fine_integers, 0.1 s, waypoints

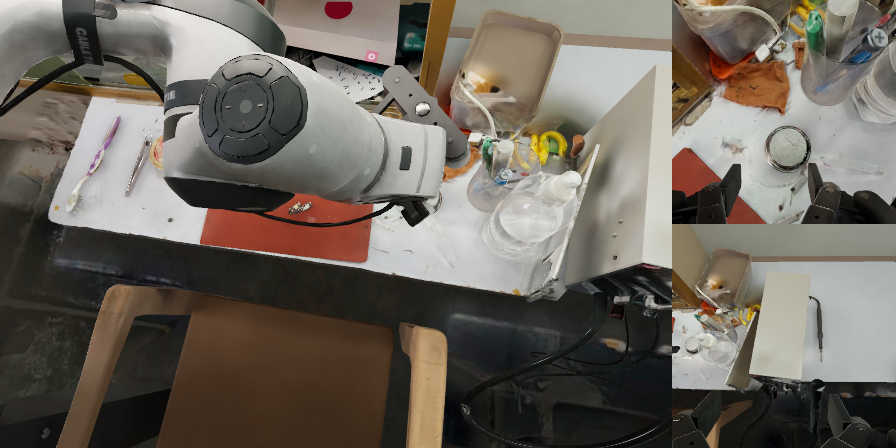R 343 -529 380, 47 0 -88, -2 -100 -2, 89. L 486 -219 76, 28 -31 -91, -74 -68 1, 59. Camera 269 -209 594, 27 15 -95, 17 -98 -10
34280,-52945,38041,-30377,380,-7601,8887,48631,-21901,7555,26626,-11683,5765,5946

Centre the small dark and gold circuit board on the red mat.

34280,-52944,38041,-30377,378,-7601,8892,48573,-21895,7509,26553,-11686,5812,5963
